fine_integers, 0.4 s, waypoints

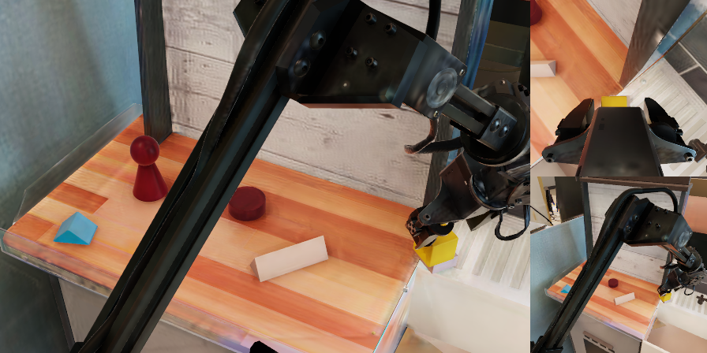R 410 -80 55, 31 40 -86, 80 -60 1, 56. Camera -124 -192 530, 67 39 -63, 50 -87 0
41004,-8031,5532,-25289,-12675,-6990,5600

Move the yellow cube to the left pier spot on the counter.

40859,-7984,4026,-25259,-12615,-6882,5600
